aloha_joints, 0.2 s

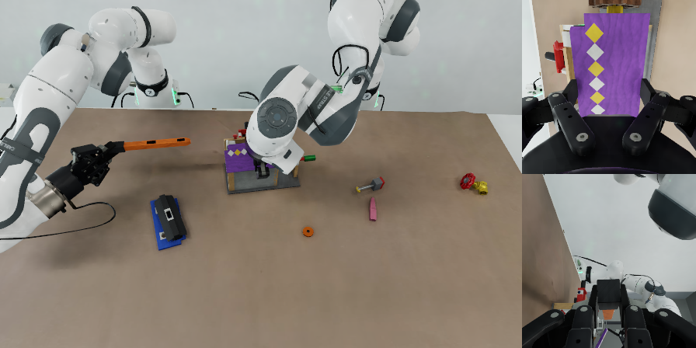R joints 0 62 -32 -56 58 22 116, 483 -396 172, -80 60 0, 0 0 100, 23. L joints -30 37 -10 -66 -14 82 -134, 482 -16 152, -48 -8 -87, 86 13 -49, 75. Camera 1073 -34 853, -60 3 -80, 2 100 3
[-0.530, 0.644, -0.178, -1.155, -0.250, 1.440, -2.332, 0.86, -0.008, 1.075, -0.561, -0.975, 1.013, 0.392, 2.020, 0.26]

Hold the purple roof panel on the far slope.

[-0.534, 0.643, -0.178, -1.166, -0.246, 1.451, -2.332, 0.40, -0.008, 1.075, -0.561, -0.975, 1.013, 0.392, 2.020, 0.00]
